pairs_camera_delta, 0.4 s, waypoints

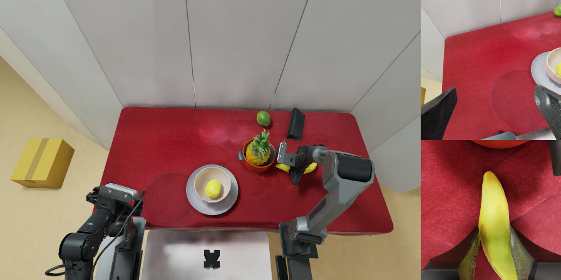R 365 130 1012, 5 35 94, 28 -90 32, 36. L -267 159 725, 14 -40 91, 97 26 -4, 100. Camera 962, 0 -50 -87

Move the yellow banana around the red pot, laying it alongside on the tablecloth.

R: position x=+0 y=-18 z=-33 rotation rx=-0.4 ry=+0.0 rz=+0.5 grip=-36 | L: position x=+0 y=+0 z=+0 rotation rx=+0.0 ry=+0.1 rz=+0.0
